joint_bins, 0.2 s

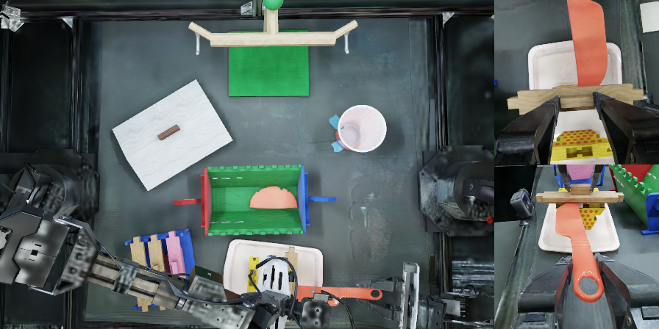R joints 80 18 55 -90 77 161, -214 -220 74, 9 97 -23, 100 -9 2, 21. L joints -22 28 -13 10 47 -22, -196 -67 93, -5 -45 -89, -99 11 0, 33. Camera 5 0 900, 7 2 -100, -1 -100 -2

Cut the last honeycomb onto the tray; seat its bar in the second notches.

127 127 131 127 128 131 0 128 128 128 128 128 128 0
